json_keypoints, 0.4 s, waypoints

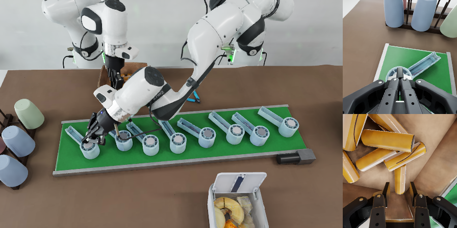R 308 -237 51, 24 -13 -96, 89 42 17, 38. L 591 -299 110, 17 -69 -70, -97 -24 0, 0. Camera 1055 -47 880, -59 4 -80, 4 100 2
{"right": {"points": [279.4, -222.2, 166.5, 282.5, -249.2, 46.1, 333.9, -225.3, 55.8]}, "left": {"points": [570.0, -216.6, 194.4, 580.7, -301.8, 110.0, 600.4, -296.9, 110.0]}}

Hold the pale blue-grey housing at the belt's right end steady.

{"right": {"points": [279.8, -221.2, 155.8, 283.7, -247.8, 35.3, 334.9, -223.8, 45.4]}, "left": {"points": [570.9, -216.0, 189.6, 581.6, -300.8, 104.7, 601.2, -295.9, 104.7]}}
